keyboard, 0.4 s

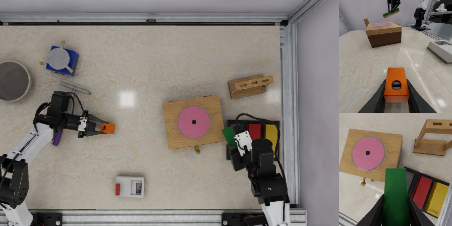R 233 1080 -57, -25 86 44, 93 9 36, 44. L -232 1190 0, 94 28 -17, -18 0 -98, 36. Camera 1230, 1 100 5, 100 -1 0

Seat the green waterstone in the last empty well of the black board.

R> d20 f32 s14 i3 e13 j3 x44 L> x36
